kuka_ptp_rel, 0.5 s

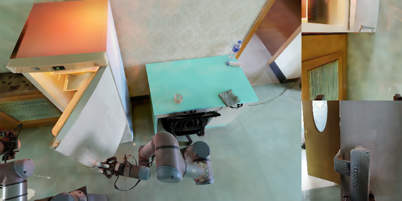R joints 161 -53 124 -238 -102 -177, 137 199 187, 50 84 -23, 86 -51 0, 24. L joints 83 -125 113 -103 -83 -86, 360 571 424, 46 8 -89, -88 18 -44, 87. Camera -138 -43 1331, 47 -17 -86, -35 -94 0

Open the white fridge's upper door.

R: PTP_REL {A1 -0.50, A2 -1.87, A3 5.07, A4 -2.79, A5 2.23, A6 -0.44}
R: GRIP(0.2)
L: PTP_REL {A1 -0.27, A2 -0.03, A3 -0.01, A4 0.18, A5 0.34, A6 -4.83}
